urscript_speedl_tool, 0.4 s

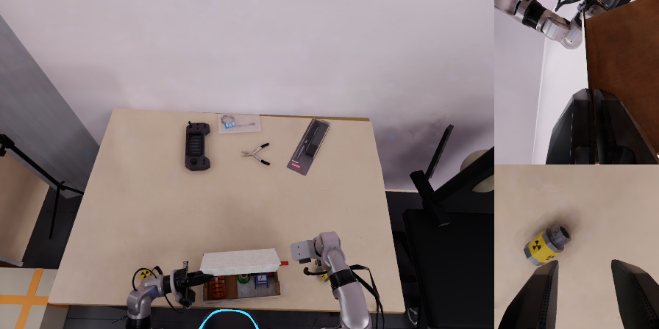R 238 991 216, 3 100 -2, -8 2 100, 35. L -91 923 148, 98 -12 18, -7 60 80, 5. Camera 1098, 1 87 48, 100 -2 0

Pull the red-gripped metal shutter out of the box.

speedl(in_tool([0.000, 0.000, 0.000, -0.01, 0.00, 0.00]), a=5) # right
rq_move(150) # right
speedl(in_tool([0.018, 0.002, -0.062, 0.01, 0.00, 0.16]), a=5) # left
rq_move(201) # left
